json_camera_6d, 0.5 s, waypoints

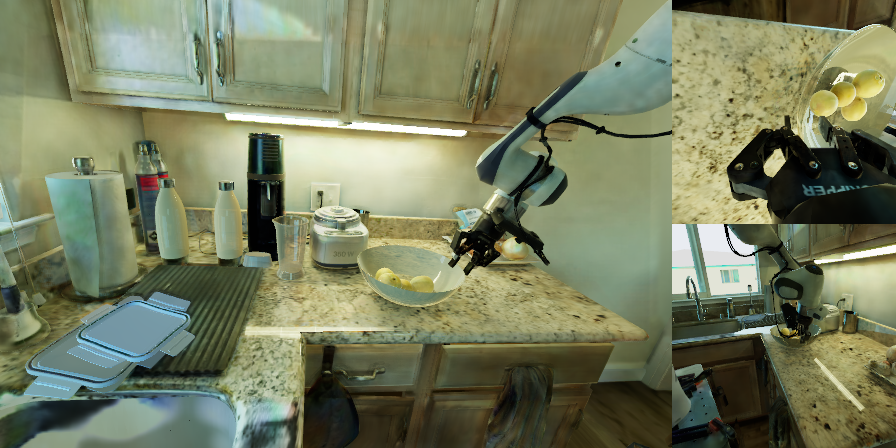R 351 123 757, -49 84 25, -87 -46 -17, 42. Camera 427, 7 -95 -31
{"arm": {"position": [0.351, 0.123, 0.757], "rotation": [0.025, 0.299, -0.954, -0.871, -0.462, -0.167], "gripper": 0.042}}

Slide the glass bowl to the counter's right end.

{"arm": {"position": [0.344, 0.135, 0.769], "rotation": [0.015, 0.305, -0.952, -0.873, -0.461, -0.161], "gripper": 0.002}}
